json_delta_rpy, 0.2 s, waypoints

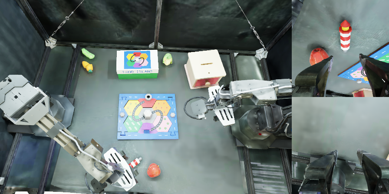R 4 -248 152, -1 0 -100, 96 27 0, 34. L -201 73 76, 20 -24 -95, 77 64 0, 47. Camera -271 19 890, 41 1 -91, 5 -100 1

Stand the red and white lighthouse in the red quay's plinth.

{"right": {"position": {"x": 0.0, "y": -0.2, "z": -0.1}, "rotation": {"roll": -0.1, "pitch": 0.0, "yaw": 0.0}, "grip": 0.58}, "left": {"position": {"x": 1.1, "y": 0.2, "z": -11.6}, "rotation": {"roll": 0.1, "pitch": -0.1, "yaw": 0.2}, "grip": 0.80}}
